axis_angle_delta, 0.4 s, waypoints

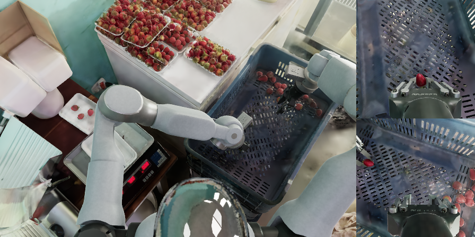R 526 -366 232, 4 20 -98, 96 -28 -2, 43. L 389 -221 162, 18 -36 -92, -74 -66 12, 24. Camera -30 22 1277, 44 2 -90, 0 -100 -2

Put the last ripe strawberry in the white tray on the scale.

right position: -0.1 -0.1 -0.1; rotation: -0.25 -0.75 -0.61 0.1; gripper: 4.4
left position: -0.6 0.8 6.0; rotation: -0.90 -0.36 0.24 0.2; gripper: 2.3
